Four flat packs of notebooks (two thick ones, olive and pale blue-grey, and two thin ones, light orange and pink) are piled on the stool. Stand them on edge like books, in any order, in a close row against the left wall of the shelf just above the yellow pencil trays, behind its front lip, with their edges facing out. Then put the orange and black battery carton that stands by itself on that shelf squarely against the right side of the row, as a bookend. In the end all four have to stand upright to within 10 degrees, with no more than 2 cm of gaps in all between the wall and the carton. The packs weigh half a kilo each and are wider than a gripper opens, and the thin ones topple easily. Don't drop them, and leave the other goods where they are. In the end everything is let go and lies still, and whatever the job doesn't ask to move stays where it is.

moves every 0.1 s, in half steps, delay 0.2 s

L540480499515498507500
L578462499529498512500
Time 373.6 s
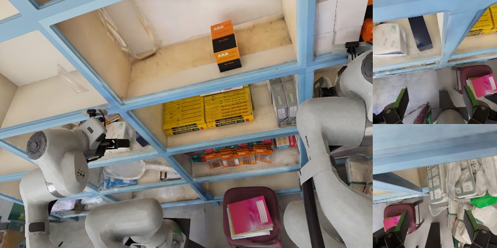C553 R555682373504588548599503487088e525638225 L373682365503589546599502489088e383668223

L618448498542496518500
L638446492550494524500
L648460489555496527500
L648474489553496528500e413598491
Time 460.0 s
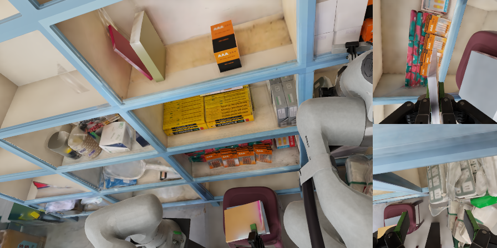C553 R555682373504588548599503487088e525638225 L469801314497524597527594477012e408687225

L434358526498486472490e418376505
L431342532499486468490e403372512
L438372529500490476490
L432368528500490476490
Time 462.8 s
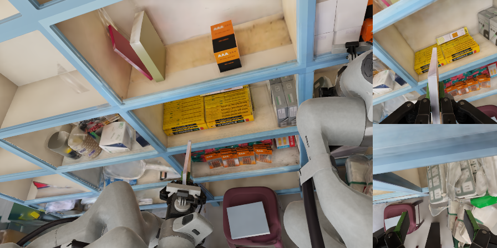C553 R555682373504588548599503487088e525638225 L436679328497535594593534490012e319663257

L448374545513494489490
L449370541513496489490
L446350545515496487490
L440336547515494487490e495504506
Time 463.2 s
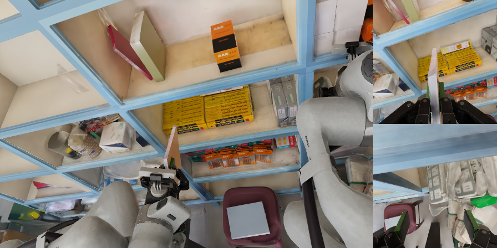C553 R555682373504588548599503487088e525638225 L430662333500535594596525491012e315668260

L449374541513492493490e497494508
L449374541513492493490
L453372540511494493490
L450354545513496491490
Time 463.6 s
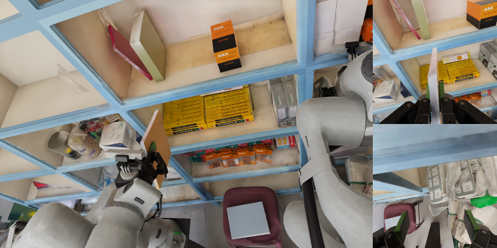C553 R555682373504588548599503487088e525638225 L423642337504535593598515490012e313669263

L444340547511496491490
L442334549511494491490e520460494
L444332549511494491490
L463376539512492497490
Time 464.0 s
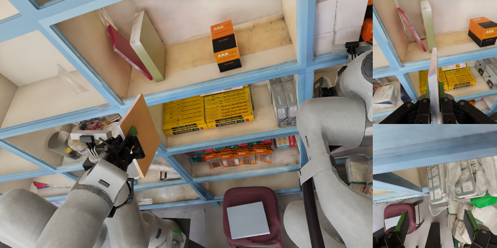C553 R555682373504588548599503487088e525638225 L416623342510536593599505487012e312668265

L486420529510490503490
L508456523511488509490
L518474521513488513490
L518476521513488513490
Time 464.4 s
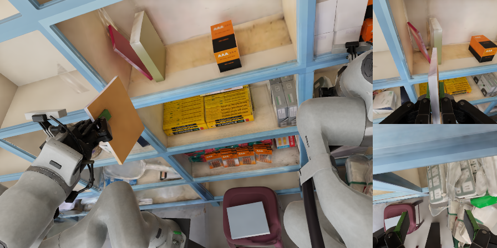C553 R555682373504588548599503487088e525638225 L409611344514535592599499485012e312667266

L516476519513488511490
L515478513511490509490
L515480507508494505490
L508484503506496501490
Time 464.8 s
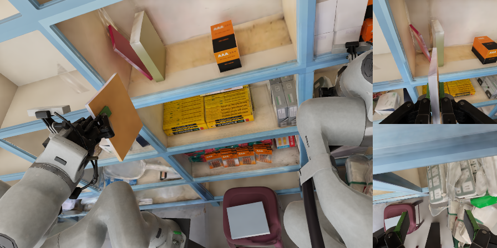C553 R555682373504588548599503487088e525638225 L410610346510534594599503488012e313664265

L502490500
L498498498
L496502496
L496504498
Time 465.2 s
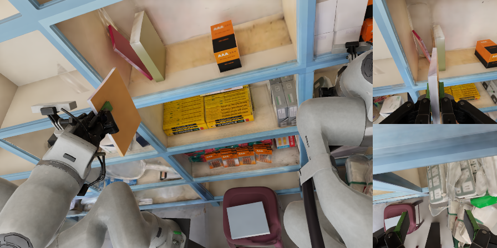C553 R555682373504588548599503487088e525638225 L412607347506531595599506492012e316661263

L496504498
L498506498
L498506498
L514506523502504498490
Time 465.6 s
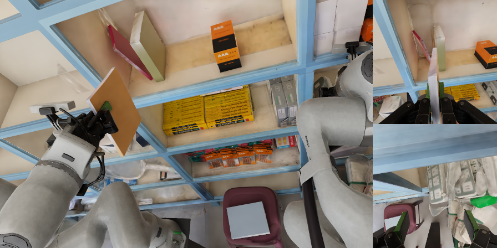C553 R555682373504588548599503487088e525638225 L412607347506531595600505492012e316661263

L530506550504506498490
L538508565504506498490
L551514580502508498490
L560514587502506498490
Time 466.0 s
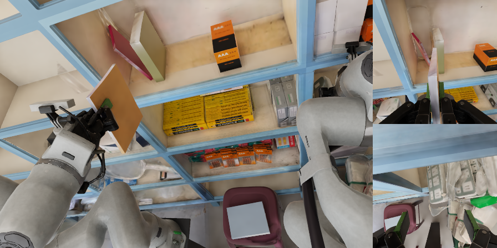C553 R555682373504588548599503487088e525638225 L413606349508529595600504491012e316660263

L561512581502506498490
L560512585502502498490
L558512587502500498490
L549510584502498496490e542442494
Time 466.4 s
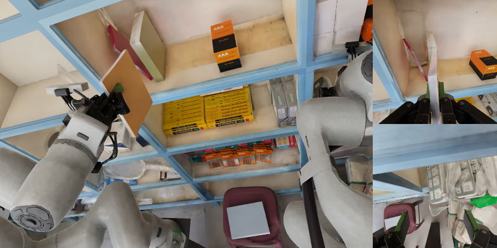C553 R555682373504588548599503487088e525638225 L419607360512526596599502487012e317656266

L544514589502494496490e553438485
L534514595504488496490
L524514592506484497490
L520516597506480495490
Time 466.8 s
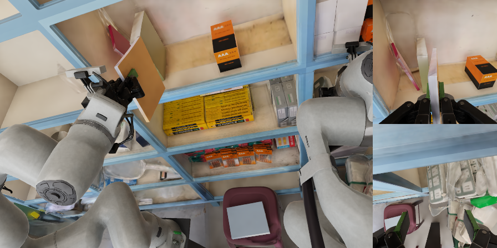C553 R555682373504588548599503487088e525638225 L427608371514524596599500486012e321649267

L519518601506476495490
L516518595506478495490
L515518599506476495490
L513514603506476495490
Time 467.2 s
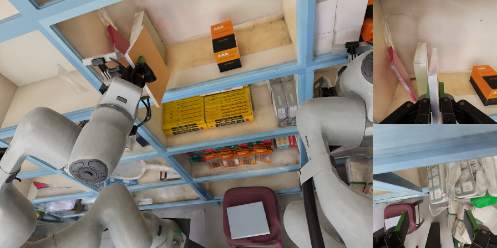C553 R555682373504588548599503487088e525638225 L431611385505519598600497495012e330640265

L511508599506476495490e601426503
L511508603508476495490e607426509
L509508602510474495490
L507506586510476495490
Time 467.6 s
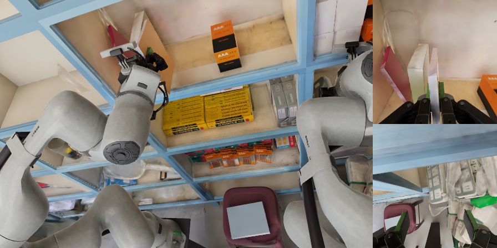C553 R555682373504588548599503487088e525638225 L432615396498516599600496503012e339632265

L506512572514480497490
L505514558516484499490
L500510542514488501490
L493512533512488501490
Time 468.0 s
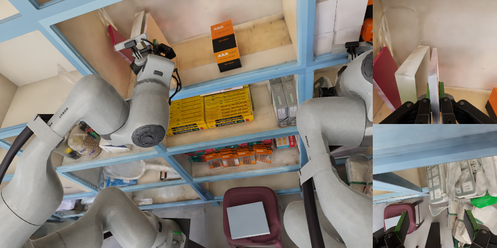C553 R555682373504588548599503487088e525638225 L434619408489510599599493512012e351624267

L488512525512490501490
L484512521512490501490
L483510516510490499490
L483510514508490499490
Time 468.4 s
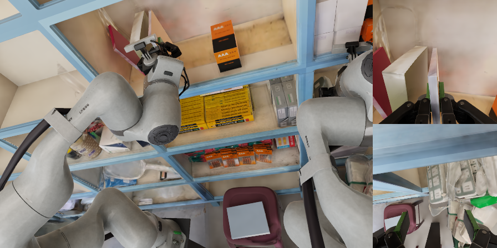C553 R555682373504588548599503487088e525638225 L436622411487505599599493514012e355622269

L481510514508490499490
L481514516508490501490
L479516518510490501490
L479516518508490501490
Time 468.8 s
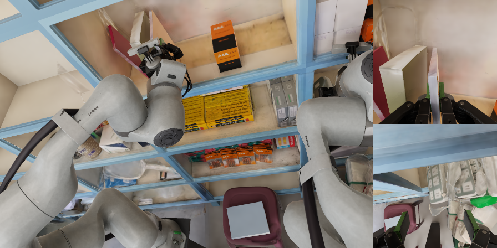C553 R555682373504588548599503487088e525638225 L436623412486501599599493514012e357621269

L479514516504488500490
L479510514502488500490
L477510514502488500490
L477510514500490498490
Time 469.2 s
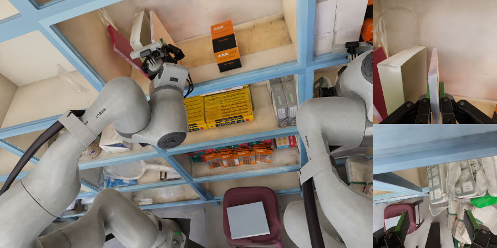C553 R555682373504588548599503487088e525638225 L436624412486497599599493514012e358621268

L477510514500490498490
L481510512500490500490
L485510511500492500490
L493510509
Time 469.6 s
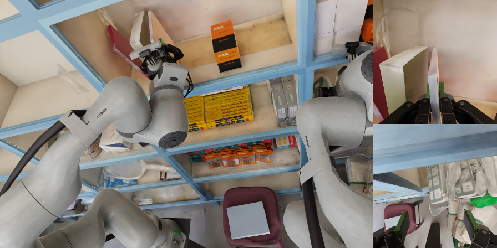C553 R555682373504588548599503487088e525638225 L434624413484497599598492516012e359621268

L497510506
L498510504
L498510504
L498510504
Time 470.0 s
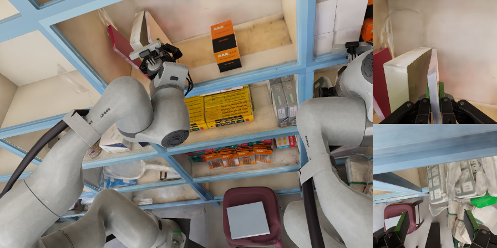C553 R555682373504588548599503487088e525638225 L433624414481496598598492518012e360620268

L500506502
L500500502500500500490
L500500502500500500514
L500500502500500500513
L500500500500500500513
L502500500500502500505
L506494495
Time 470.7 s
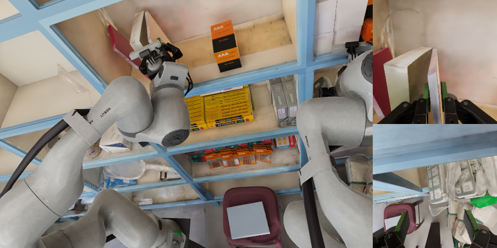C553 R555682373504588548599503487088e525638225 L433625414480496598598493519025e360620268

L505490492
L505488492
L505490492
L505492492
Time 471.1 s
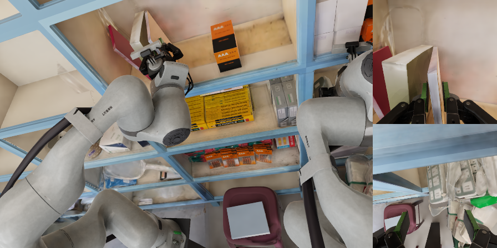C553 R555682373504588548599503487088e525638225 L433625415480496598598493520025e360620269

L505494492
L503496494
L501496470
L499496446
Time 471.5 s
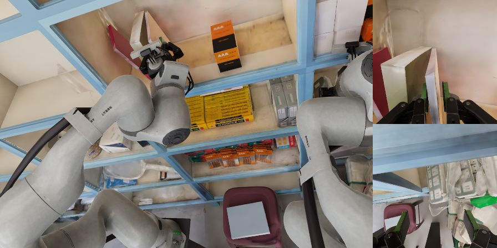C553 R555682373504588548599503487088e525638225 L434624414481496598598492519025e360620269

L497498422
L492504406
L481516391496496504500
L470526382495496506500
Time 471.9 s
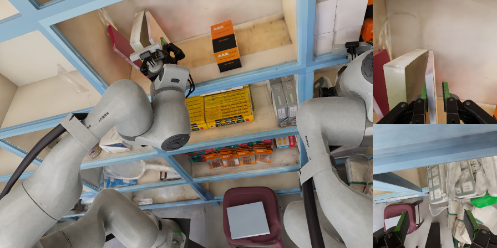C553 R555682373504588548599503487088e525638225 L436622409484494599598491515025e357622266

L451548372493502509500
L436566363489506511500
L425580358489508513500
L421586352489508513500
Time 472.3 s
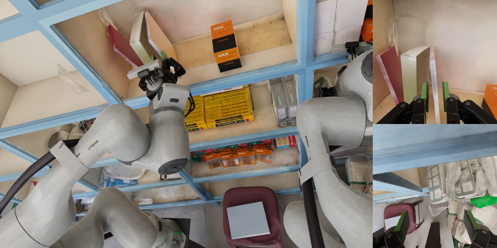C553 R555682373504588548599503487088e525638225 L436623394487495599599492513025e348630260

L431588349489500511500e374672461
L443588350491494509500e398650479
L461588357491484509500
L478588363491478507500
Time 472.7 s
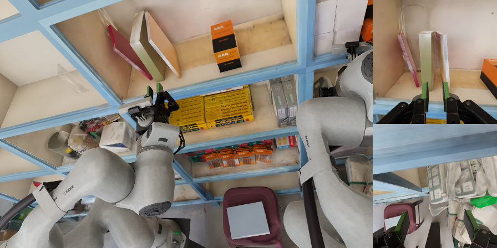C553 R555682373504588548599503487088e525638225 L430633373492500600600496508025e330649254

L495594372487474507500
L508598379485474507500
L516602384482474504500
L528610387480474502500
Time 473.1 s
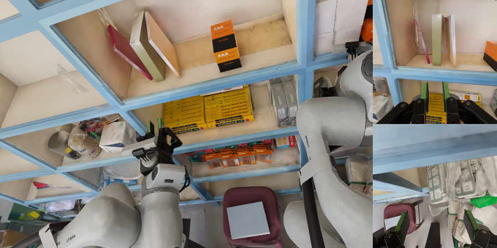C553 R555682373504588548599503487088e525638225 L427646349483504599599497517025e324659252

L535622395476476500507
L540630402474476500507
L543640412472476500511
L541644420472476500500
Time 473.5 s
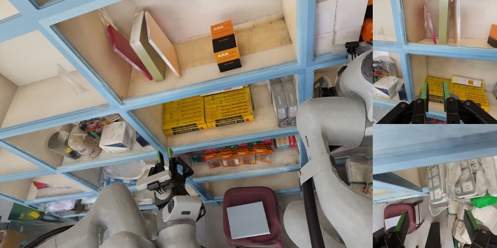C553 R555682373504588548599503487088e525638225 L431660333476510597597496524032e330657249

L542652428472478500508e607444461
L540656434470480501505e605452461
L537658443470482501510
L538658451472484498506
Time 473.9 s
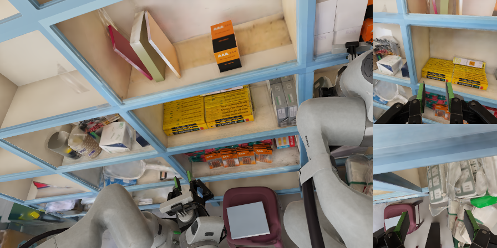C553 R555682373504588548599503487088e525638225 L437678323471519594595496530038e339651245

L543662460472488498511
L543666466470490497506
L542670472468492497511e601472479
L538672477468492497507e601478479
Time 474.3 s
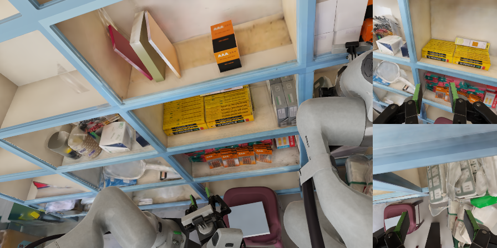C553 R555682373504588548599503487088e525638225 L444698317469528591594496534049e351648240

L537670483468492497512
L533668489470494497506
L529668491468496497511
L526670494468496497506
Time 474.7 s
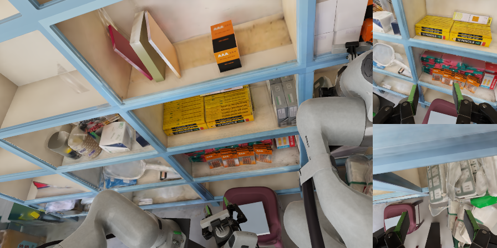C553 R555682373504588548599503487088e525638225 L452724315471540587594497533063e364647236

L520672496465498495510e598498492
L514674501463498495505e598504492
L509670509463500495519
L504668518463502495515
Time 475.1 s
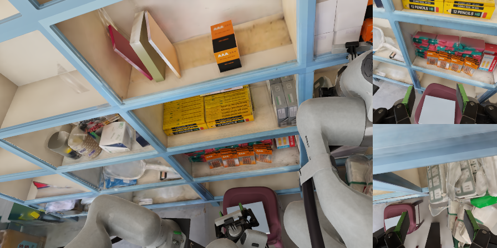C553 R555682373504588548599503487088e525638225 L458744316475550583595497530071e376647233

L498666524462504497514
L492664527462506497500
L488662529460508497500e630514523
L487658531458510498500
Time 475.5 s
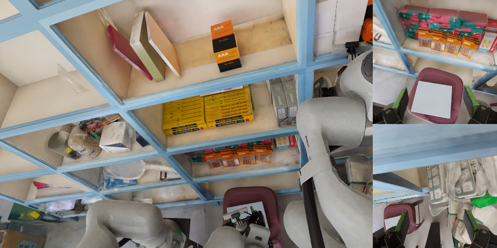C553 R555682373504588548599503487088e525638225 L462770320483563576597496525088e394652232

L485654535458512498500
L486650541460512497500
L484646546460514499500
L484644552460514497500
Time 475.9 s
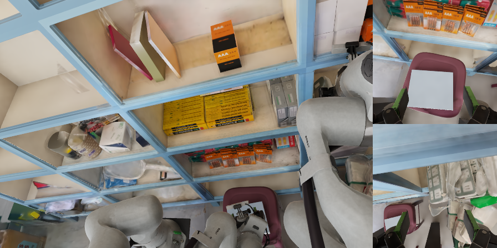C553 R555682373504588548599503487088e525638225 L462791325490575566598498518088e412656236

L487642559462516497500
L489644563464516497500
L495628557470516499500
L498610550476512500500
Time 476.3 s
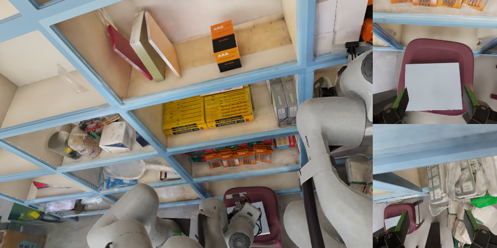C553 R555682373504588548599503487088e525638225 L459812332496586550600500508088e440661256

L501594540480512500500
L505582530482514498500
L507556515488510497500e525554558
L509536507494506497500e512536527
